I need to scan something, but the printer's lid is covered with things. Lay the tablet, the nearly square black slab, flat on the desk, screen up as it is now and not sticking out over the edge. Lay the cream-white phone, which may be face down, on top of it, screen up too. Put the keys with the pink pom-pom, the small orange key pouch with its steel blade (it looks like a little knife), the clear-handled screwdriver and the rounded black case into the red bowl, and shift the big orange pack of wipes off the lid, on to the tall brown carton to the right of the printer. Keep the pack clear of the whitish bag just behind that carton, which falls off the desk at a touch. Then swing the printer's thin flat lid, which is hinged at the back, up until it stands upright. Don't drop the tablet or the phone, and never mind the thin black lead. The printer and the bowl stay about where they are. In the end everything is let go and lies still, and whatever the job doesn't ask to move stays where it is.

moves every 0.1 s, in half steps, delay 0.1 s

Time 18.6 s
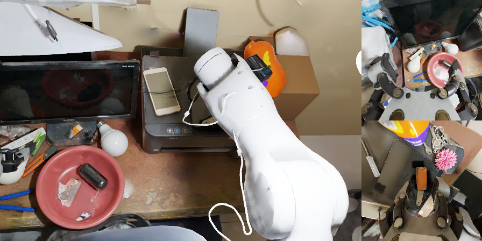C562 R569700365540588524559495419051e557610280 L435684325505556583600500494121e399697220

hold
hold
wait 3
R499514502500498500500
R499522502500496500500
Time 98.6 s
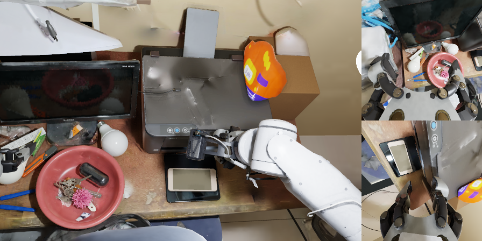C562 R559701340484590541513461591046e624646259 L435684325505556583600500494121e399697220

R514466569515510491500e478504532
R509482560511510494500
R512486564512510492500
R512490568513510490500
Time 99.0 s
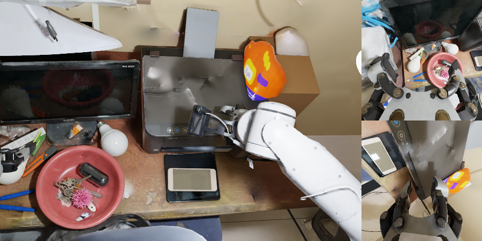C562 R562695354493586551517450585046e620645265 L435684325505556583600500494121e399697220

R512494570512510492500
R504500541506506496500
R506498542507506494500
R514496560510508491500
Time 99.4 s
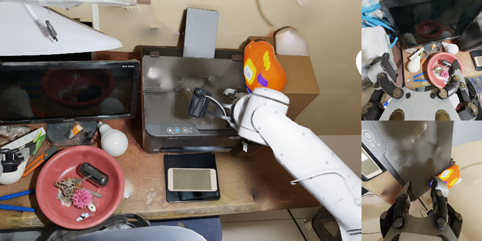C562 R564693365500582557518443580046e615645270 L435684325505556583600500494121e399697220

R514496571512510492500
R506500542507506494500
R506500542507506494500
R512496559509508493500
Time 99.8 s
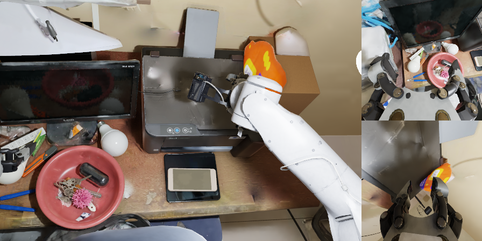C562 R566692377508577563520437575046e609645275 L435684325505556583600500494121e399697220

R514496571512510492500
R506498544507506494500
R506502542507506494500
R515502558510508491500e459518524
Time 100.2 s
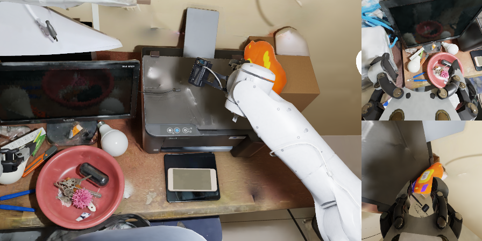C562 R568690388514572568520431569046e602645280 L435684325505556583600500494121e399697220

R516504561510510491500e454520526
R504508536505506498500
R506514526505504498500
R513518527506506496500
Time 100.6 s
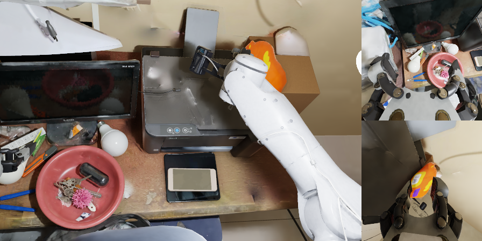C562 R571690398521567571520426564046e596647284 L435684325505556583600500494121e399697220

R514524523506506496500
R509520519504504495500
R510518513
R506512511503502499500
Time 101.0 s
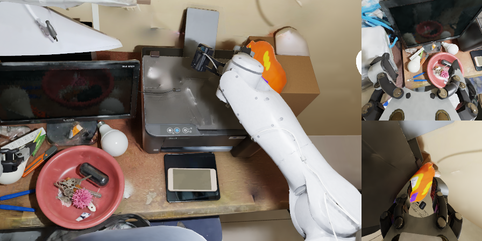C562 R573694402524564573520423561046e592649285 L435684325505556583600500494121e399697220

R507510509
R507512509503502497500
R507510509
R504512506
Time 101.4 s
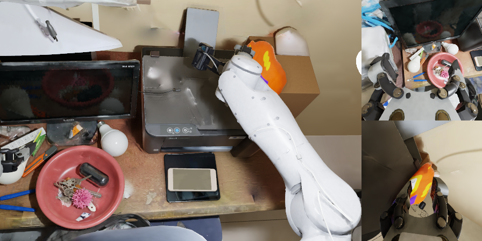C562 R575695404526562574520422559046e591650286 L435684325505556583600500494121e399697220

R506510507501502498500
R503508503
R500506500
hold
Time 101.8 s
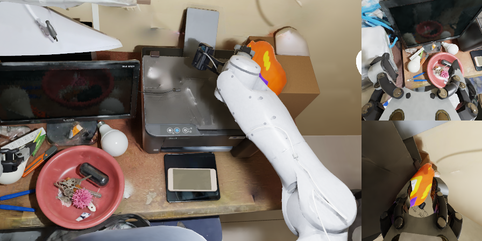C562 R575696405527562574520421558046e589650286 L435684325505556583600500494121e399697220

hold
hold
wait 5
R516526504
R528552510
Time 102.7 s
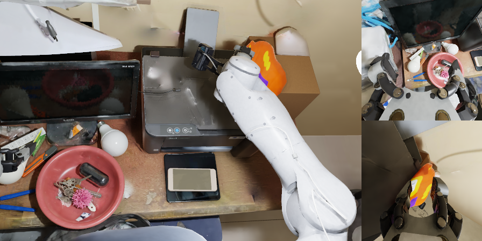C562 R576697405526561575520421558046e589651286 L435684325505556583600500494121e399697220

R524544504
R523522501
R526510505
R539508499
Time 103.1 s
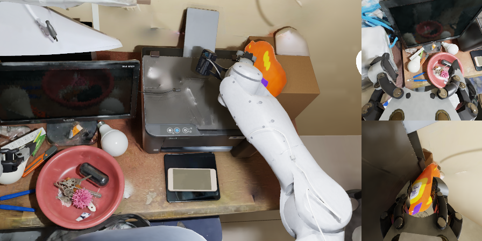C562 R581704406527561574520421558046e590653286 L435684325505556583600500494121e399697220

R539504495
R539500495
R541498496
R541498496
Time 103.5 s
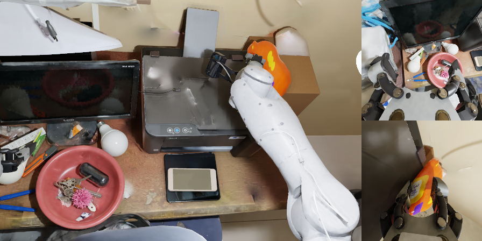C562 R588705405527562574520421558046e594654284 L435684325505556583600500494121e399697220

R539496495
R539498495
R541496496
R536496496
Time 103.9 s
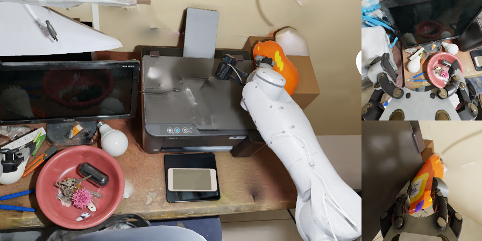C562 R595705404527562574520421558046e598653282 L435684325505556583600500494121e399697220

R532496496
R525498497
R516498498
R513496499
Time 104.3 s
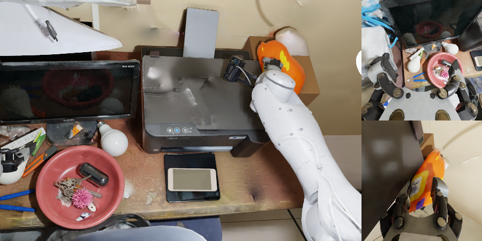C562 R600705404527562574520421558046e600653281 L435684325505556583600500494121e399697220

R513496499
R513496499
R516496498
R513496499
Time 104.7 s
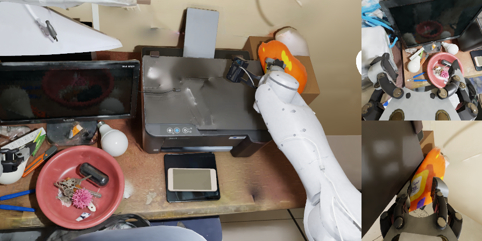C562 R602705403527562574520421558046e601653280 L435684325505556583600500494121e399697220

R513496499
R509498499e503508497
R507498499e503508497
hold
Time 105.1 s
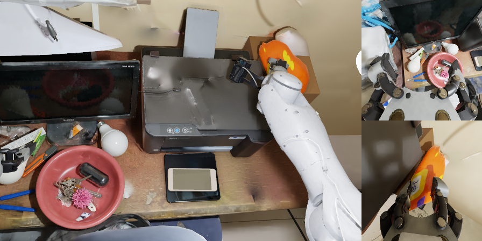C562 R604704403527561574520421558046e602654280 L435684325505556583600500494121e399697220

hold
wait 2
R487498505
R475496509502500501500
R463496526507500499500
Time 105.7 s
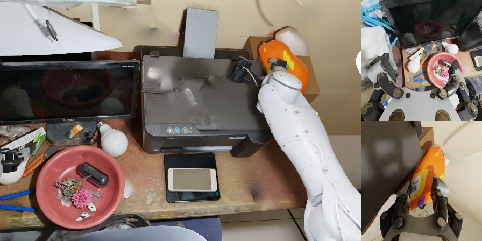C562 R603704404527561574520421558046e600654281 L435684325505556583600500494121e399697220

R464496539512500497500
R468500545515498495500
R477502540512500497500
R485504526508500497500
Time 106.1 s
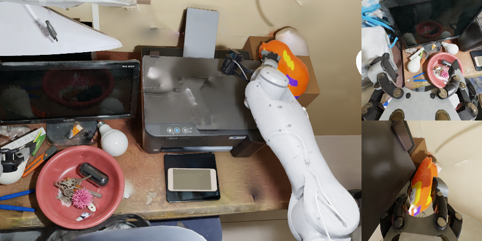C562 R598703412529553579518415550046e593656284 L435684325505556583600500494121e399697220

R497502516
R511502509
R513500505
R509500504
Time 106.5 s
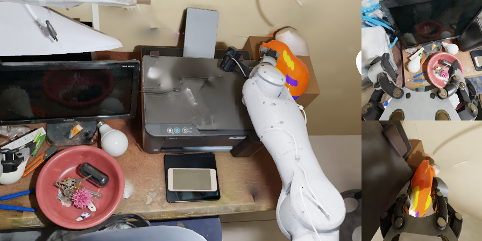C562 R599703414529552580518414548046e588657286 L435684325505556583600500494121e399697220

R507502503
R511502500
R509502499
R513502501
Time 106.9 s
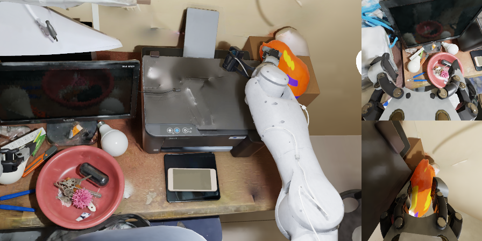C562 R600703415529551581517414548046e588657286 L435684325505556583600500494121e399697220

R515502500
R511502500
R504502500
hold
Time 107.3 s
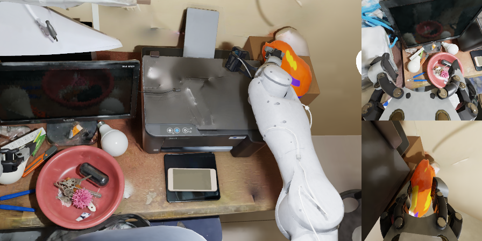C562 R602703415529551581518414548046e588657286 L435684325505556583600500494121e399697220

hold
hold
R479490487
R459478474
R449474461497492503500
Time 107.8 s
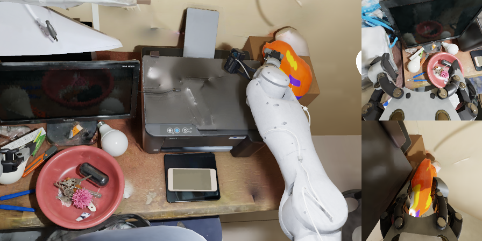C562 R599703412530552580517415549046e592656284 L435684325505556583600500494121e399697220

R455482448492486503500
R471488451490488502500
R469492450490488502500
R463492443490488502500
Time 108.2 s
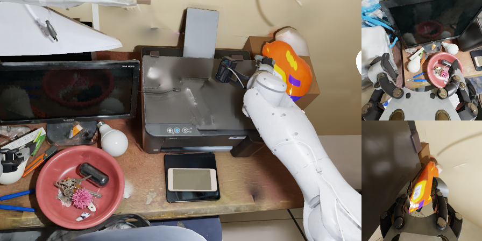C562 R591701401523558578513419557046e603653279 L435684325505556583600500494121e399697220

R465492444490488504500
R467492445490486504500
R464492441488486502500
R466492442488488502500
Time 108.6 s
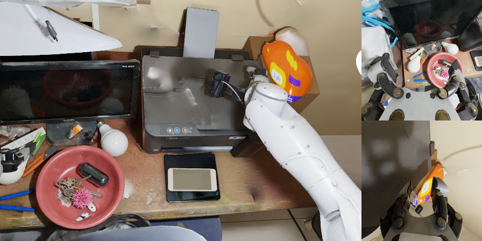C562 R584702389515566574508425566046e611652273 L435684325505556583600500494121e399697220

R463490443490488504504e528504475
R464492441490486504500e526506474
R463498443490486504500
R466498442488488502500
